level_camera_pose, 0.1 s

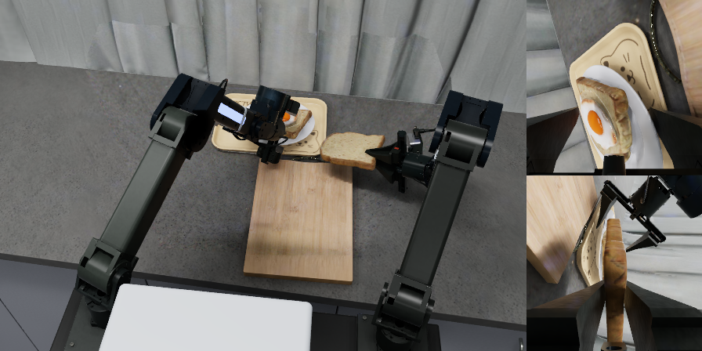R 241 903 856, -82 22 53, -17 -98 14, 16. L 58 957 991, 37 68 63, -35 73 -59, 83. Camera 1015, 0 75 66, 100 0 0
R560726464418522553483402514016 L514739498537568563465573441083

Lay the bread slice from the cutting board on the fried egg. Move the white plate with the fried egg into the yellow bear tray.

R560726464418522553483402514014 L514740500537568563465573441084
